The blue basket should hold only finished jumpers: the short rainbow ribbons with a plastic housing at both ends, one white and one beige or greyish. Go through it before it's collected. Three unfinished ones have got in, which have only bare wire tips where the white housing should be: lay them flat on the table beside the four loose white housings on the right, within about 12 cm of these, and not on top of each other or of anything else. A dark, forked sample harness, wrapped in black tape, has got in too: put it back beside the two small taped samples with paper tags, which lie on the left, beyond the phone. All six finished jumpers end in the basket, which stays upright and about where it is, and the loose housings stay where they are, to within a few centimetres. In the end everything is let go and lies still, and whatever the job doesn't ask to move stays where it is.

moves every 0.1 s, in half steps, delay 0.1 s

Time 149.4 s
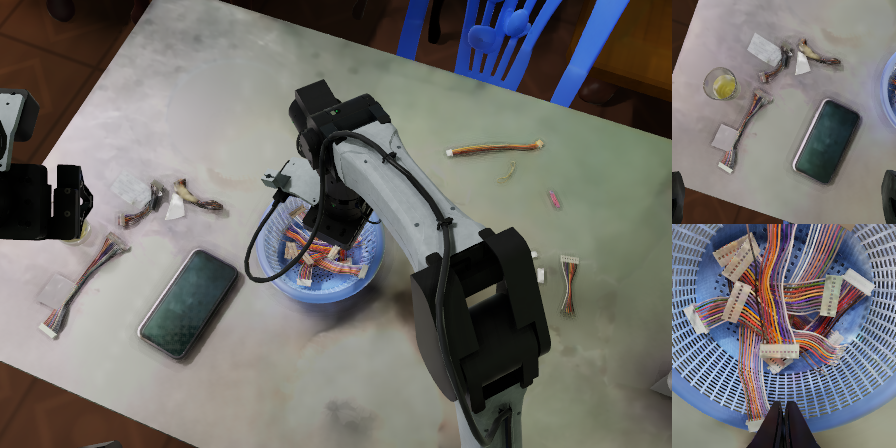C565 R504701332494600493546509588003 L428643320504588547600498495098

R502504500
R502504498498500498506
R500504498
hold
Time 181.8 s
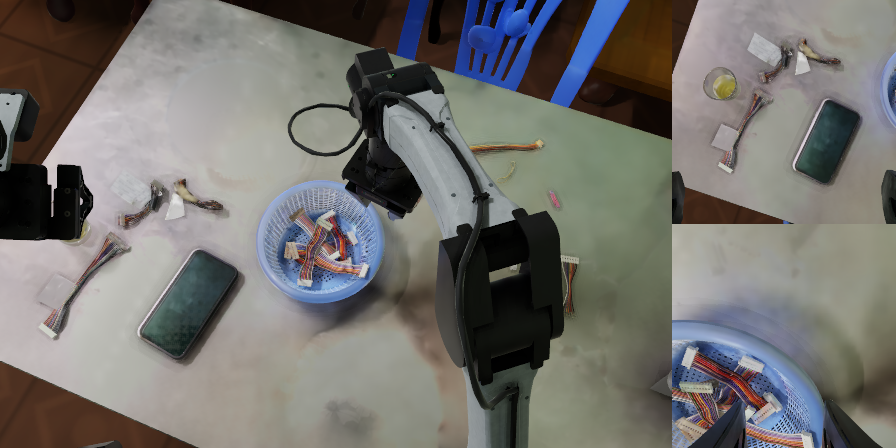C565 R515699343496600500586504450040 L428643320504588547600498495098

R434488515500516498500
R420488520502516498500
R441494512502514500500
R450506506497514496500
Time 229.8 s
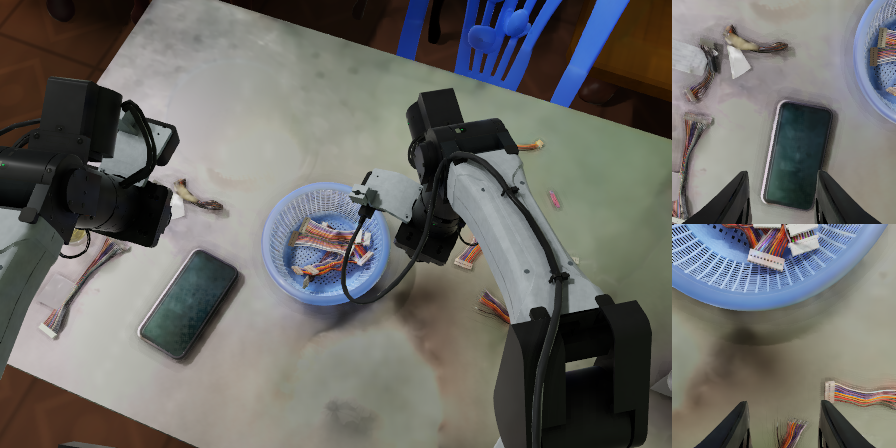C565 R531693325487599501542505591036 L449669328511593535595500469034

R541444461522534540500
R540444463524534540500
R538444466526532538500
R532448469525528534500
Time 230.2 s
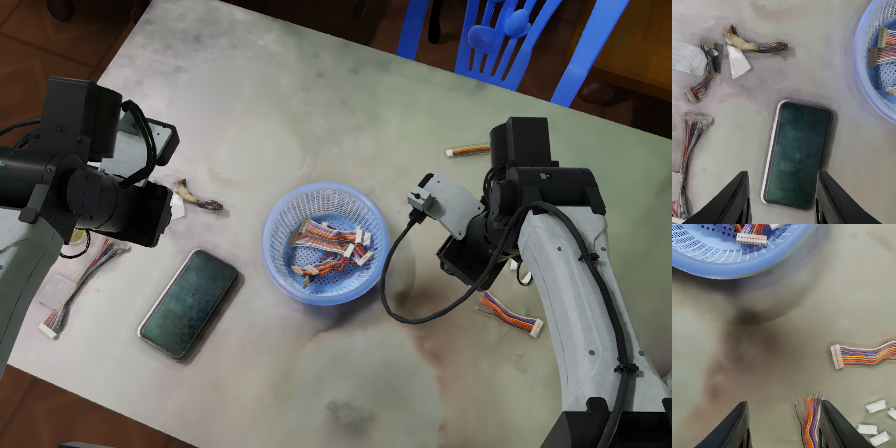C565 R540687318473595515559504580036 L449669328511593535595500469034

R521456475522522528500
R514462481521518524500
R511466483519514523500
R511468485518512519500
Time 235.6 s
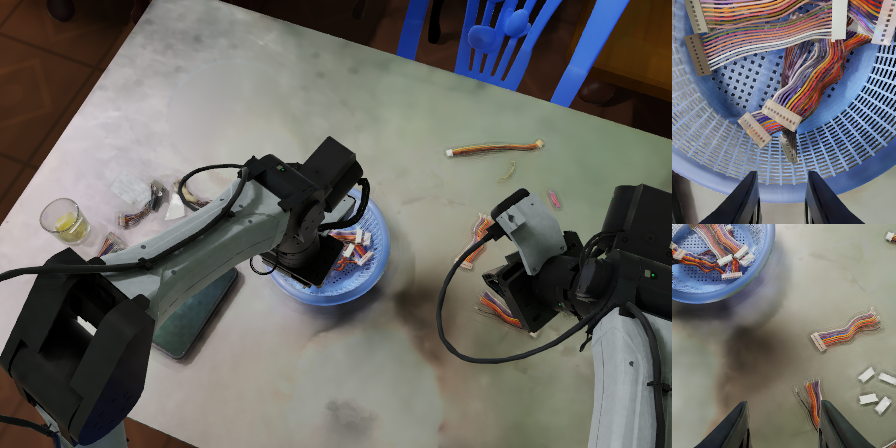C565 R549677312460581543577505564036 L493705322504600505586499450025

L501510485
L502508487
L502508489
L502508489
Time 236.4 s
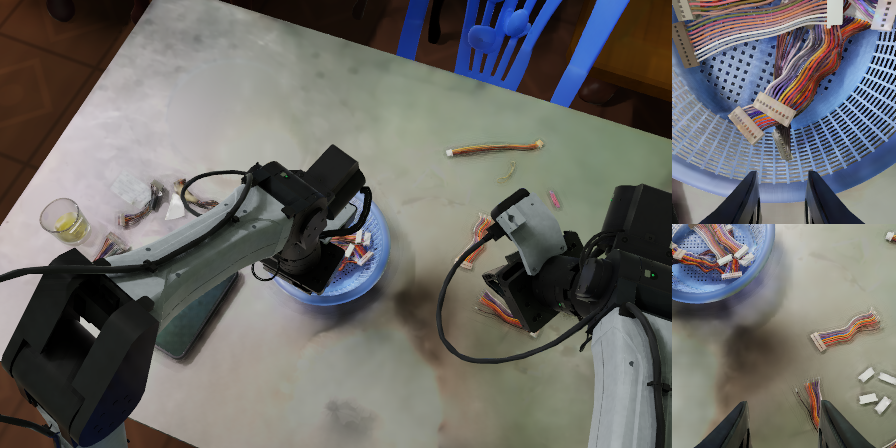C565 R549677312460581543577505564036 L493706320503600504586499449025

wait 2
L500504500
L500508500
L500518500500500500495
L500526498500500500495
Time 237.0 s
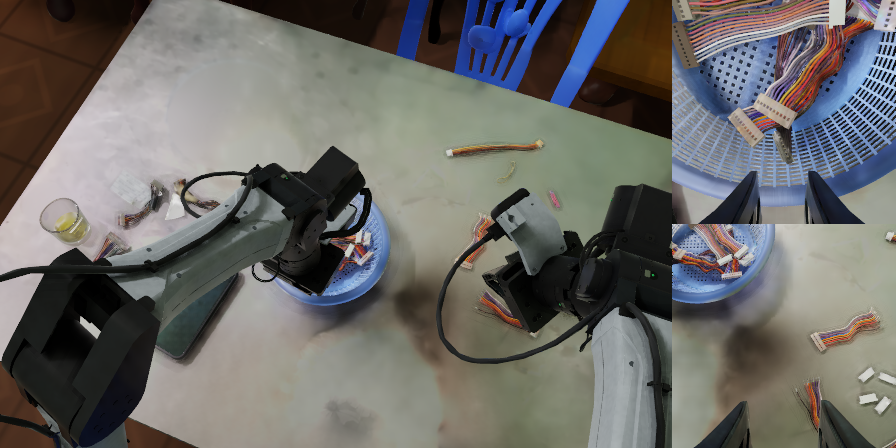C565 R549677312460581543577505564036 L493707321504600505586499449024

L500530498
L499532496
L500530500
L500530502498500502500
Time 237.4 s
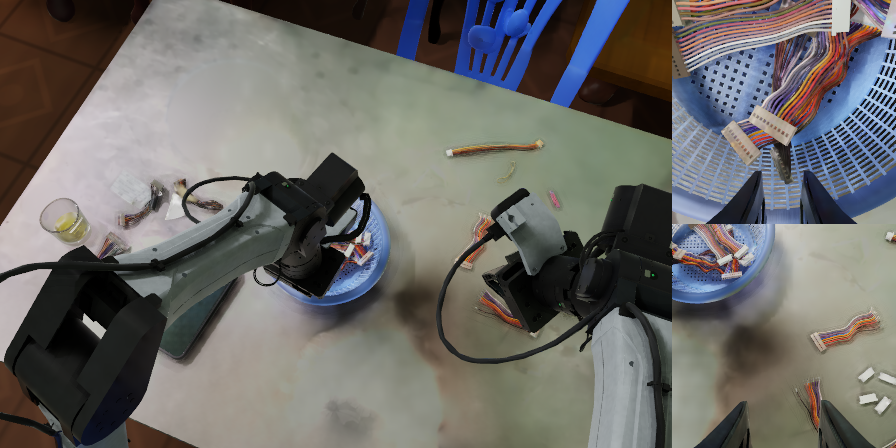C565 R549677312460581543577505564036 L494710321505600506586499449020

L504526509502500500500
L504522511504500499500
L504520511505500497500
L504520509
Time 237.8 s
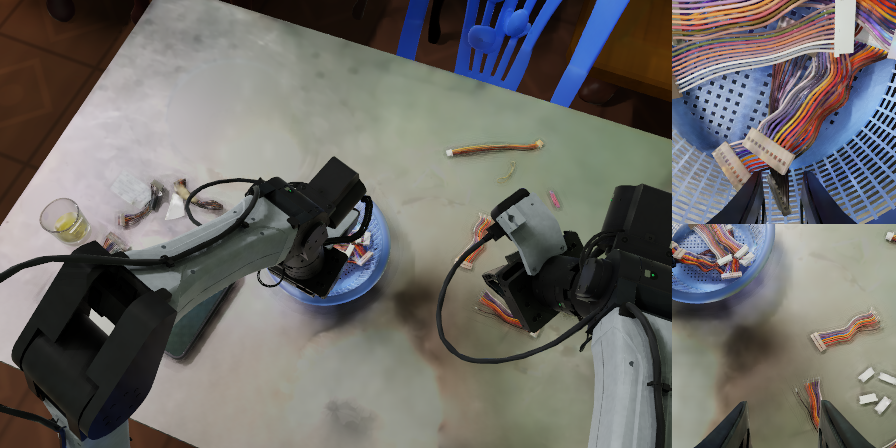C565 R549677312460581543577505564036 L495713323507599509586499449020

L499518506502500500500
L502516508504500499500
L502518508504500499500
L501518506502500500500
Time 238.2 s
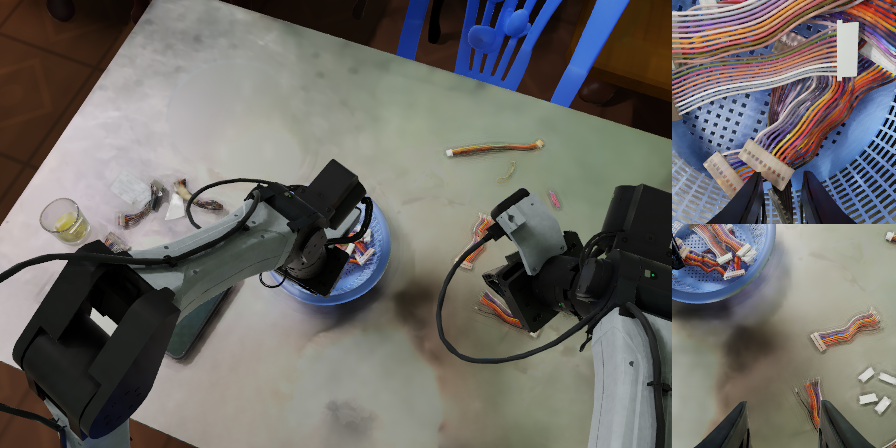C565 R549677312460581543577505564036 L496715325509599513586499449020

L499516504502500500500
L499516504
L498514500
L498512500
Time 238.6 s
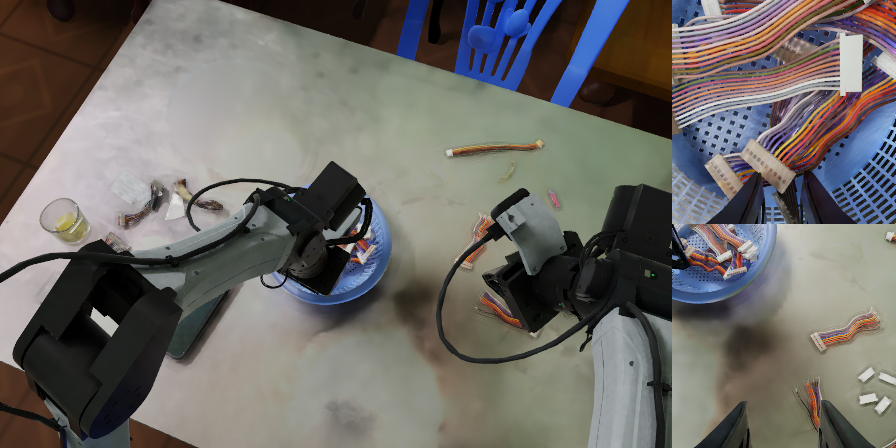C565 R549677312460581543577505564036 L497716326510598516586500449020

L498510498
L498510498
L498510500
L498510498
L498508500
L498504500
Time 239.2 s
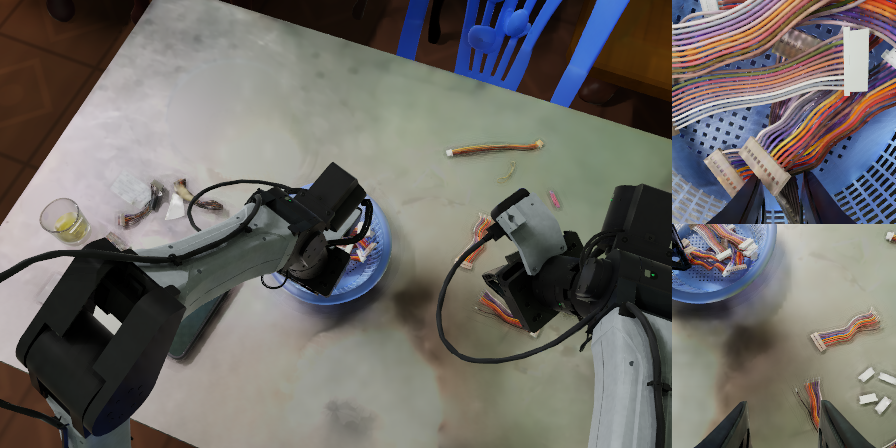C565 R549677312460581543577505564036 L496717326509598515586500449020

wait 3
L502494502502500498500
L502490502
L502476502505500495504
L505464503507502493500
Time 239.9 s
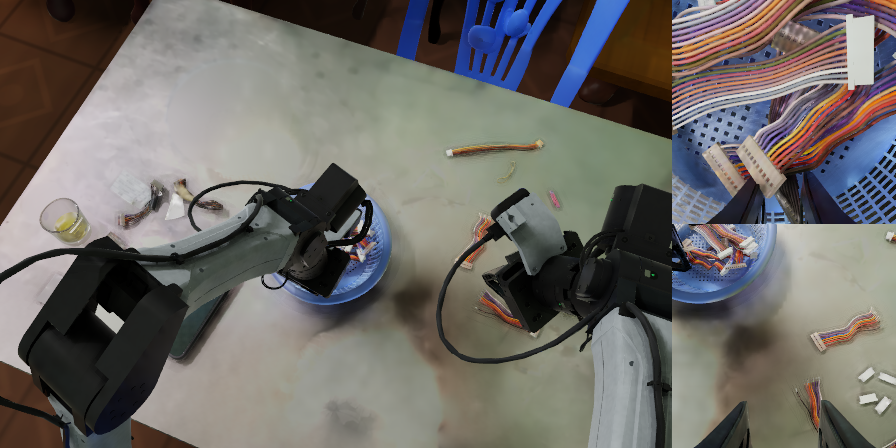C565 R549677312460581543577505564036 L496717326509599515586500449021

L504460497507502493500
L501454494505502493500
L498458490503502493500
L498466490
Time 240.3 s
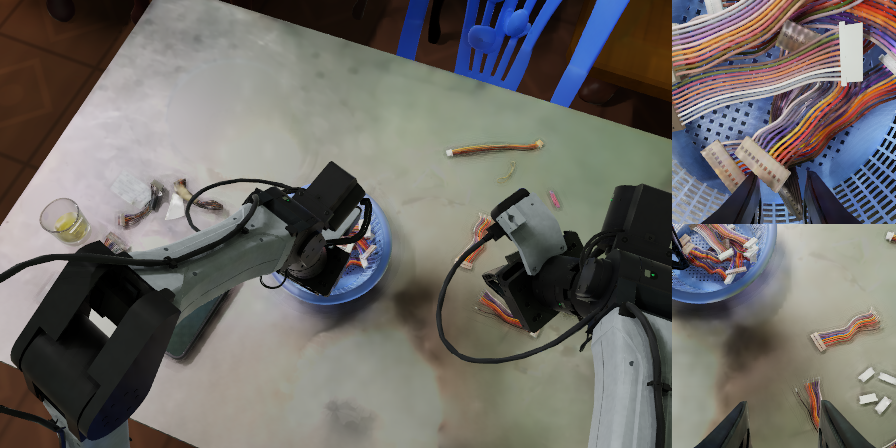C565 R549677312460581543577505564036 L496715326510598516586500449023

L500472492
L500476492
L501476494
L501476494
L501476494
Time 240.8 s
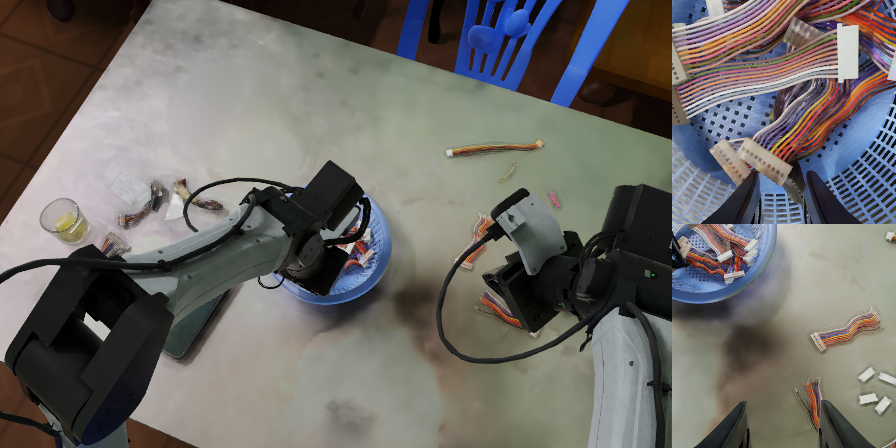C565 R549677312460581543577505564036 L496714325510598516586500449023

L503480495
L501490496
hold
hold
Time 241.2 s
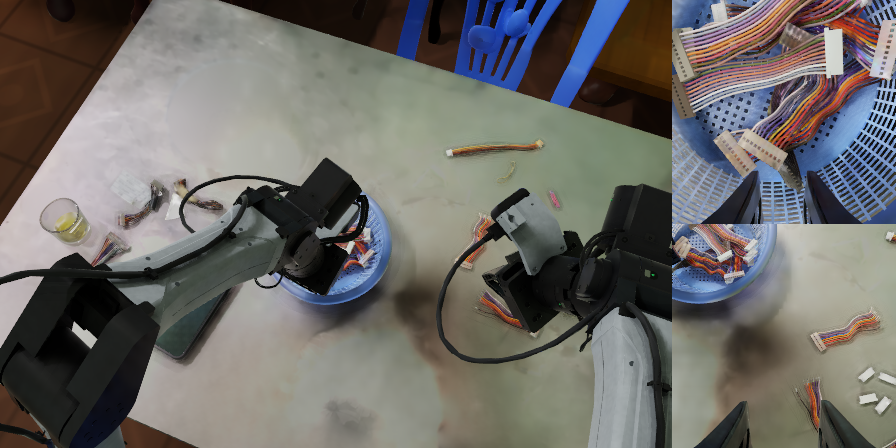C565 R549677312460581543577505564036 L496711325512598517586498449023

hold
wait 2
L498490502500508502500
L497480505498516500500
L498472511500528500500
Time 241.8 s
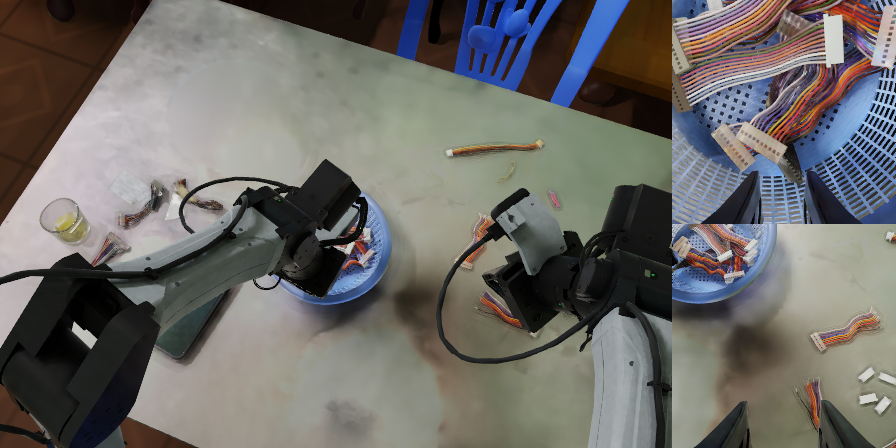C565 R549677312460581543577505564036 L495711323511598515585498447023

L503462524501538496500
L505462536501544494506
L504468538501550494506
L505480536497552496506
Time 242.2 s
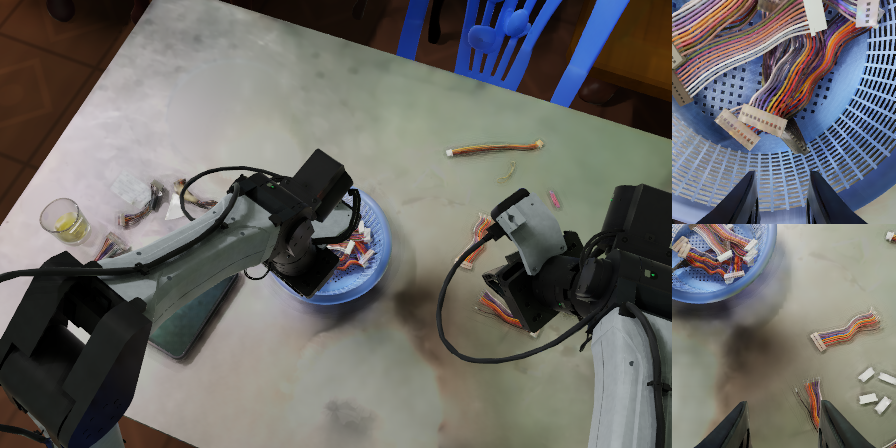C565 R549677312460581543577505564036 L494708323512599509574497432027

L502490532496554499500
L502502530494554501505
L500504529494554501500
L500502531494554501500
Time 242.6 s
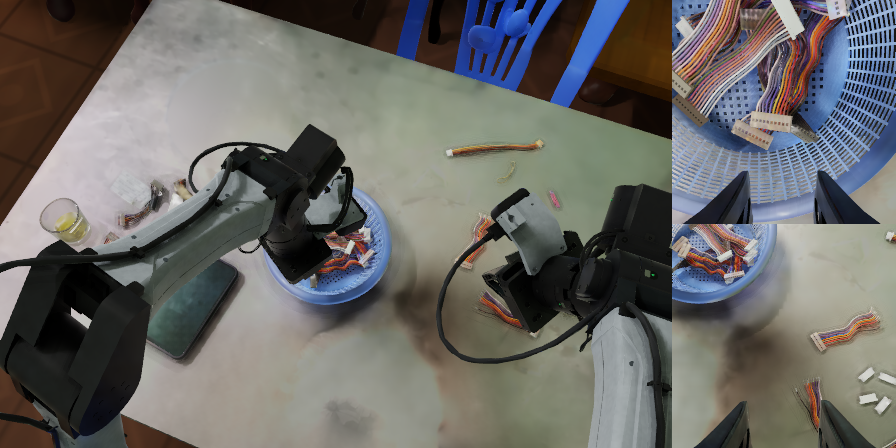C565 R549677312460581543577505564036 L493705324513599501554494416034

L500502533495554503500
L500506533496552503505
L500512531496552503505
L499518527498542500500
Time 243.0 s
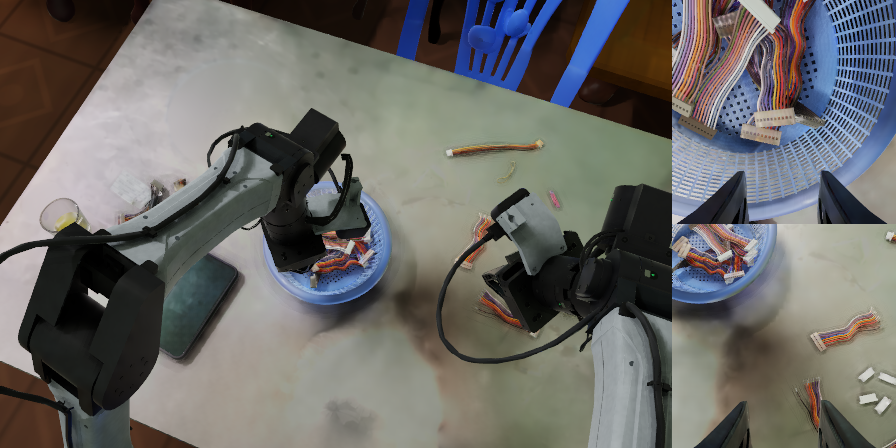C565 R549677312460581543577505564036 L491704325509599494529491405038

L501524524500532500500
L502526522500524500500
L502520522500514500500
L502516520500508500500
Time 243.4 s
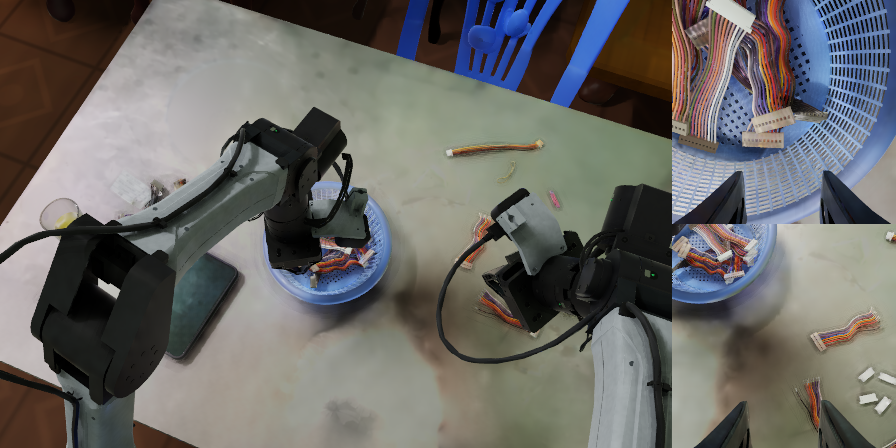C565 R549677312460581543577505564036 L491706325507599491513490401039

L502510522
L502510522
L504510522
L502510522
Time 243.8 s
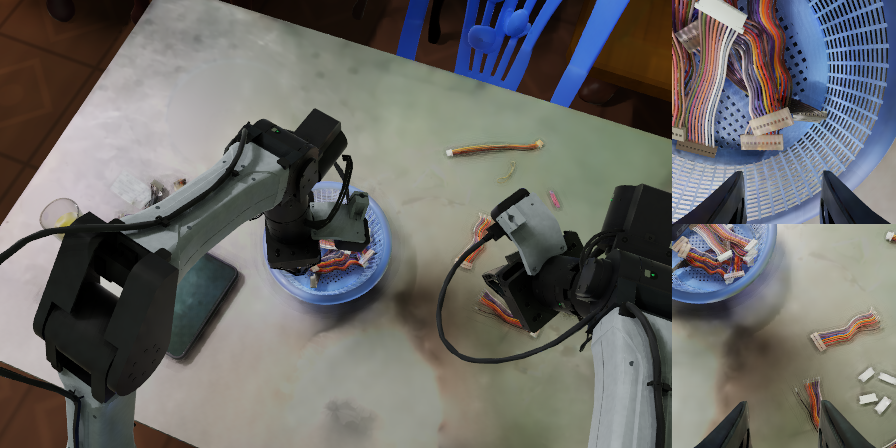C565 R549677312460581543577505564036 L491707325507599490509490401039

L501508516
L500504510
L501502506
hold
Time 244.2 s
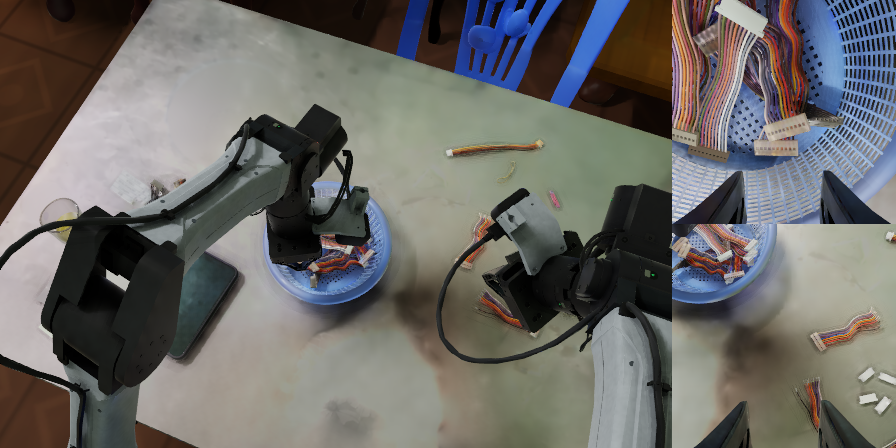C565 R549677312460581543577505564036 L491708327507599490510490401039

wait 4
L500504502
L500510502
L501520504502502500500
L501528504504504499500
L497528496
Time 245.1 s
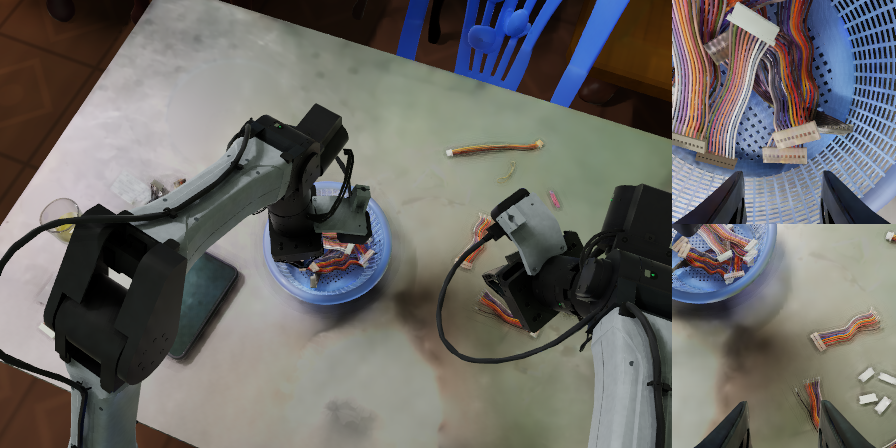C565 R549677312460581543577505564036 L492709329508599492510492401039

L491532486497504505500
L488534480495502505500
L488534480495502505500
L488534480493502506500
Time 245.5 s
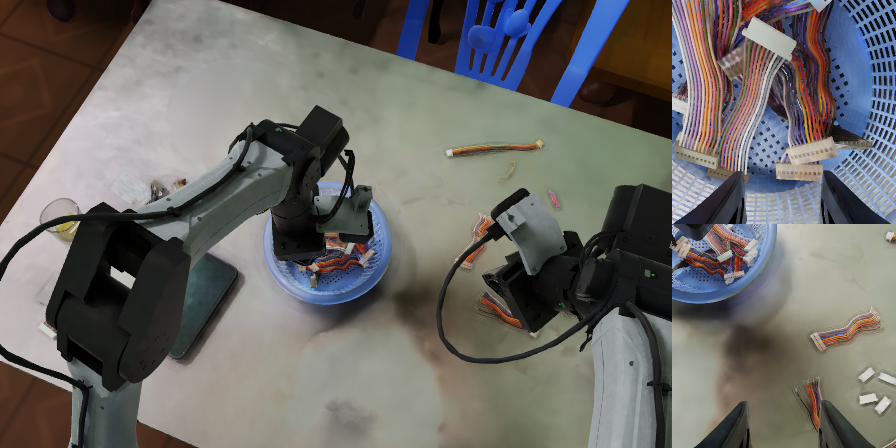C565 R549677312460581543577505564036 L493711330509599494509494401039

L490534482495502505500
L490530482495502505500
L490526480495502505500
L490524480495502505500
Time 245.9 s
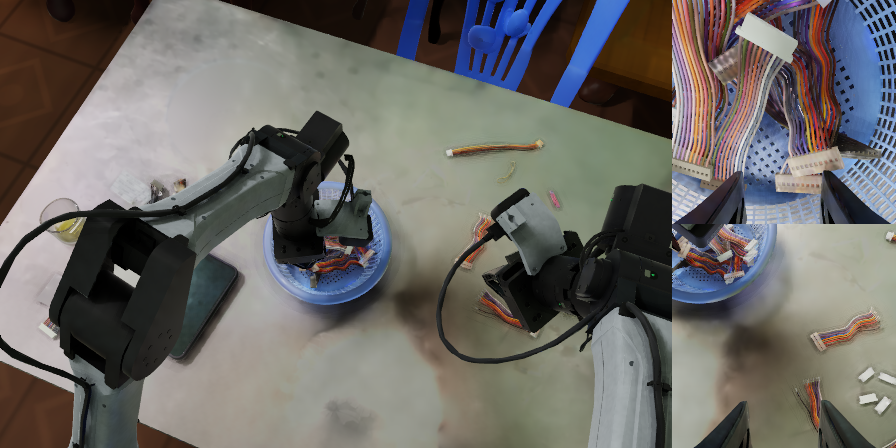C565 R549677312460581543577505564036 L493714330509599494508493401039

L490522480495502505500
L490520480495500505500
L490518482495500505500
L490518482495500505500
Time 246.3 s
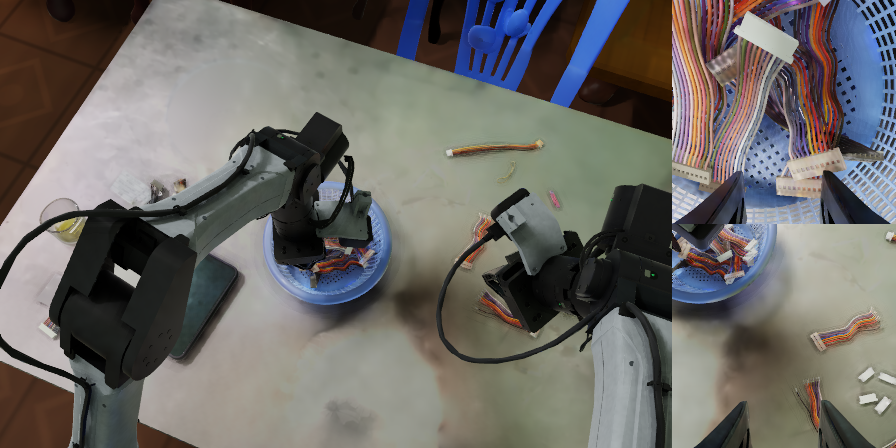C565 R549677312460581543577505564036 L492715330509599494508493401039

L493514485495500505500
L496508489
L499504494
L499502496
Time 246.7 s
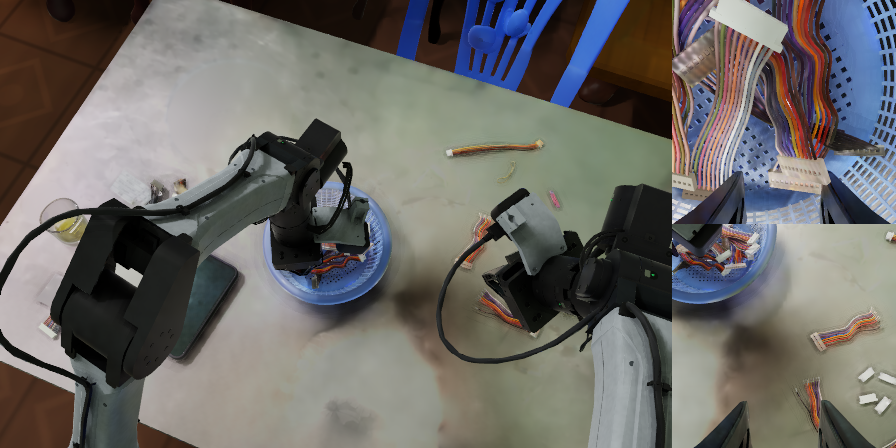C565 R549677312460581543577505564036 L491717328507599492508492401039

L501500496
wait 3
L500500498
L498500498496500499500
L497500495489502498500
L499498494485502497500
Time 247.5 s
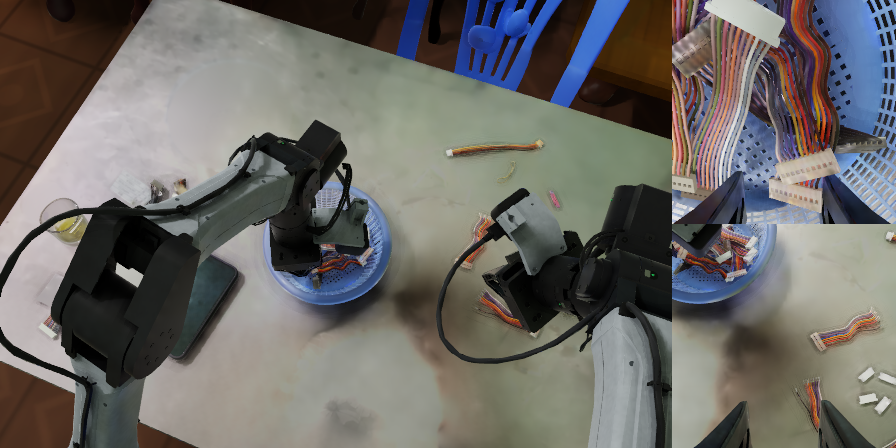C565 R549677312460581543577505564036 L490717327506599491508490401039

L506494501484504493500
L511488512483504489500
L511488516483504487496
L511492516483504487500
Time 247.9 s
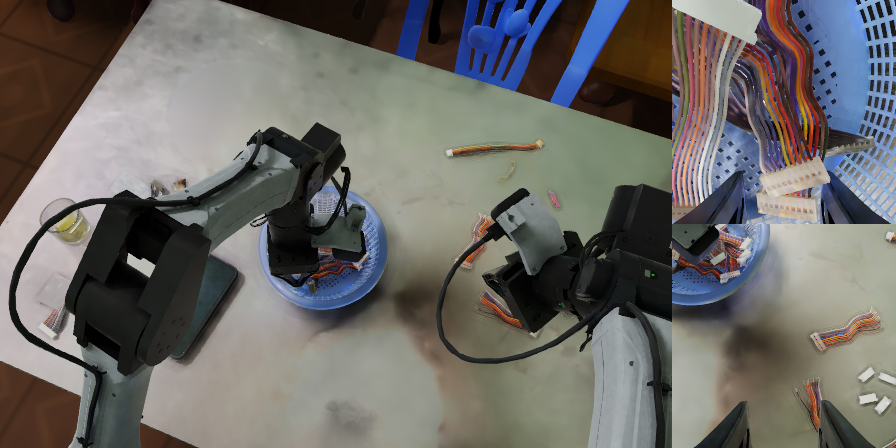C565 R549677312460581543577505564036 L489718324503598479508479403038

L511492516487504486500
L513494514489504488500
L513494512496502489500
L513496512498502490500
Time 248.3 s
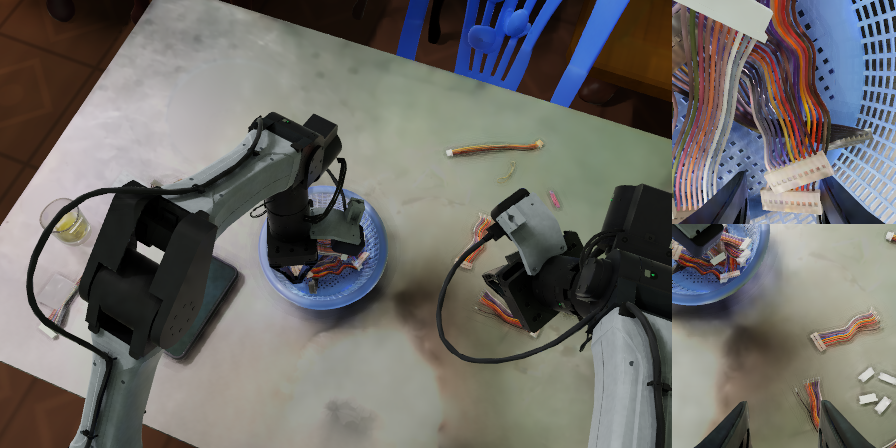C565 R549677312460581543577505564036 L489718325505596471507471405036

L513496512500502490500
L513496512500502490500
L508496511500502492500
L506496509
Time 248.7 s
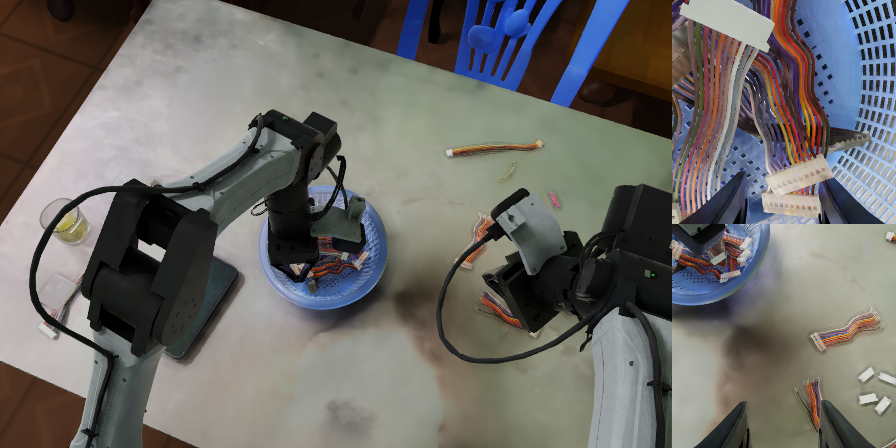C565 R549677312460581543577505564036 L490717325507595470506469405036

L504498507
L501498506
L501498504
hold
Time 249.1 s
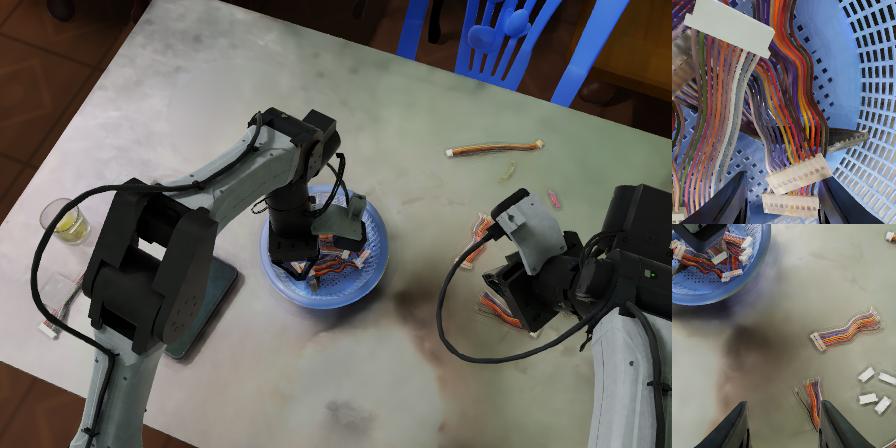C565 R549677312460581543577505564036 L491717326509595470504469405036

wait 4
L498496500
L498496500
L498494500500498502500
L496492501501498504500
L494492501500498508500
L491492498498498513500
L489498498499500516500
L489504494498500521500
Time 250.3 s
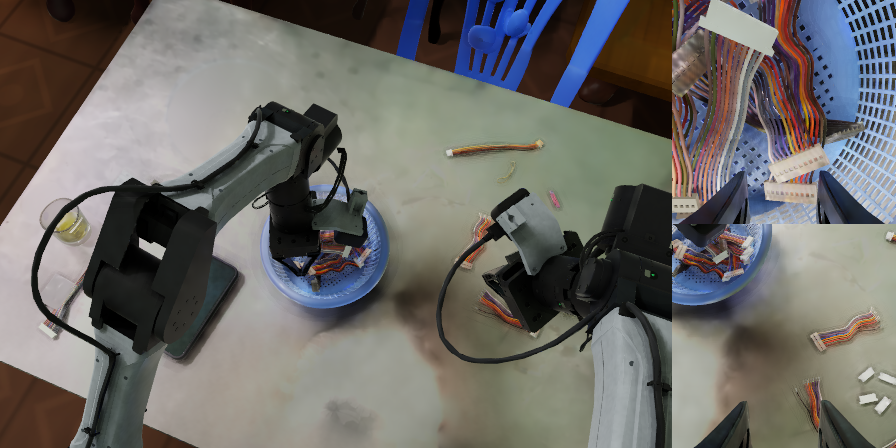C565 R549677312460581543577505564036 L491716327507595470505470405036

L491508494498500519495
L493508493499500516495
L494508493500500512500
L496506491500500512500
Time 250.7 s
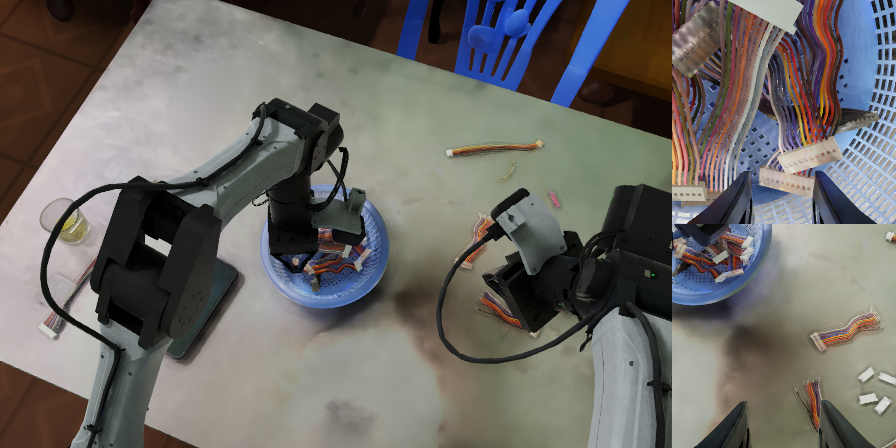C565 R549677312460581543577505564036 L489716328502595470508470405031

L500504490498500511500
L502504489498502509500
L502504487499502506500
L502504487499502506500
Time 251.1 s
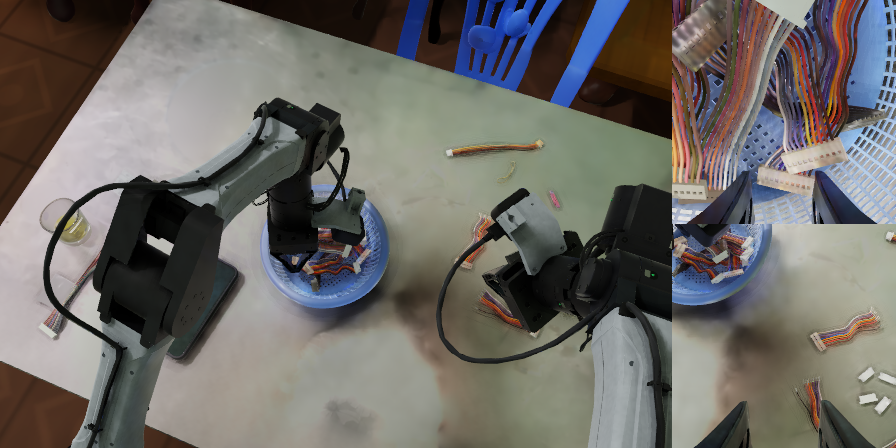C565 R549677312460581543577505564036 L488717328500595470509470405031

L500502488
L498502490
L496502493
L497502495
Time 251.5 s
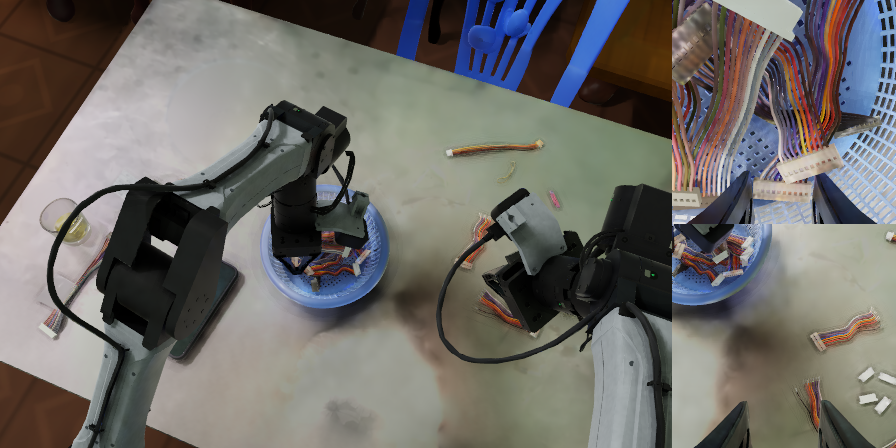C565 R549677312460581543577505564036 L489717327498595470509471405031

L497502495
L497502495
L497502495
L499502496
hold
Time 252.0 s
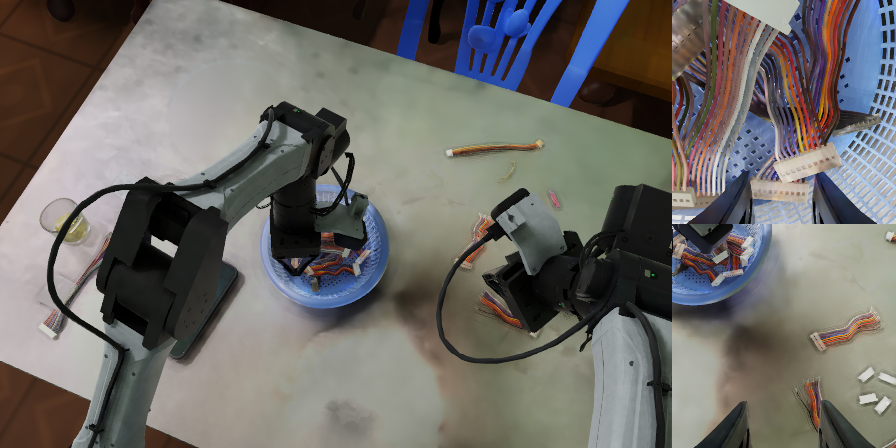C565 R549677312460581543577505564036 L488717327497595470509470405031

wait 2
L500500500500500500494
L500500500500500500494
L500500500500500500489
L500500500500500500489
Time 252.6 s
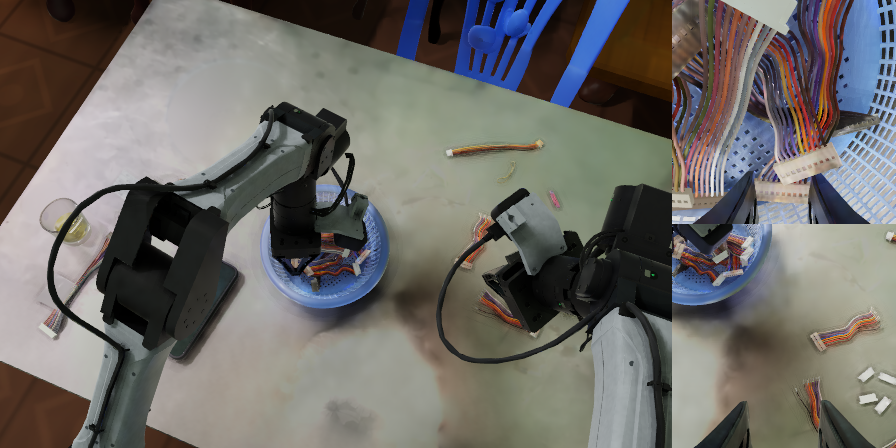C565 R550677312460581543577505564036 L488717327497595470509470405027

L500500500500500500489
L500500500500500500494
L500500500500500500494
L496496499501500504494
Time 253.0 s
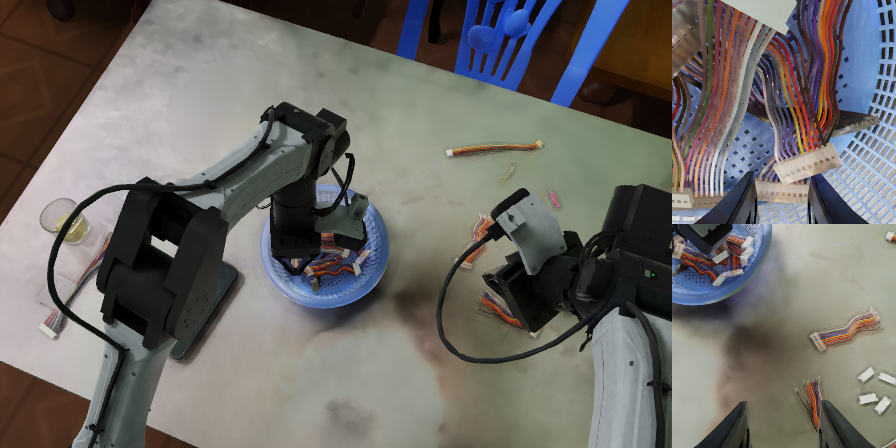C565 R550677312460581543577505564036 L488717327497595470509470405027

L494492499500500508504
L488480500502500518500
L485472507505500525500
L487466517514502530500
